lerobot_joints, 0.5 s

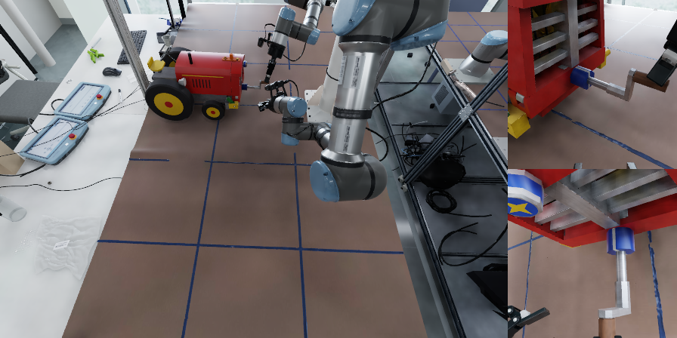R joints 18 -64 108 -55 91 87, 350 -5 172, 29 54 -79, -3 -82 -57, 15. L joints -17 -101 -99 -167 -82 -20, 358 126 135, 41 -71 -58, -87 -50 0, 43. Camera 375 1114 1009, 2 -56 -83, -100 -3 0
{"right_j1.pos": 18.2, "right_j2.pos": -64.2, "right_j3.pos": 108.5, "right_j4.pos": -54.5, "right_j5.pos": 90.7, "right_j6.pos": 87.4, "right_grip.pos": 17, "left_j1.pos": -17.2, "left_j2.pos": -100.9, "left_j3.pos": -99.0, "left_j4.pos": -167.3, "left_j5.pos": -82.0, "left_j6.pos": -20.0, "left_grip.pos": 48}

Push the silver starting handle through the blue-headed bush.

{"right_j1.pos": 20.5, "right_j2.pos": -63.1, "right_j3.pos": 106.6, "right_j4.pos": -53.7, "right_j5.pos": 93.0, "right_j6.pos": 87.0, "right_grip.pos": 0, "left_j1.pos": -17.2, "left_j2.pos": -100.9, "left_j3.pos": -99.0, "left_j4.pos": -167.3, "left_j5.pos": -82.0, "left_j6.pos": -20.0, "left_grip.pos": 49}
